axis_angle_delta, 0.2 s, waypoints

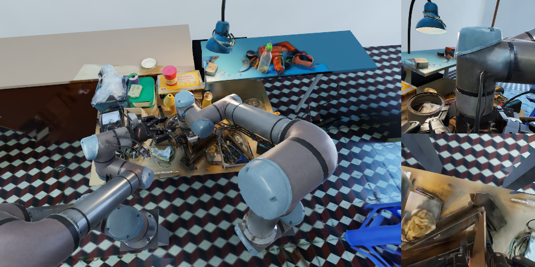R 354 51 94, -13 -1 -99, -23 97 2, 26. L 349 122 300, 45 -84 -32, -84 -51 17, 64. Camera -118 30 1006, 50 -3 -86, -8 -100 -1

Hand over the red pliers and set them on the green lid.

right position: 0.2 -0.2 2.4; rotation: 0.63 -0.32 0.71 9.6; gripper: 0.0
left position: 0.0 0.0 0.0
